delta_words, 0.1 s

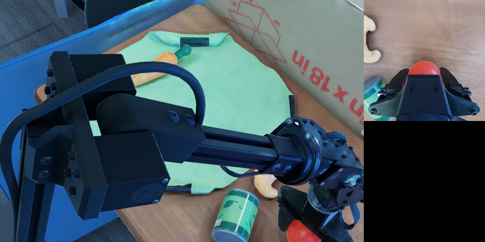R 149 561 243, -1 100 0, 68 1 -73, 42. Camera 590, 0 80 59, 100 0 0

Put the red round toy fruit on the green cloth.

R left 6 up 32 away 12 ccw 3 close 42
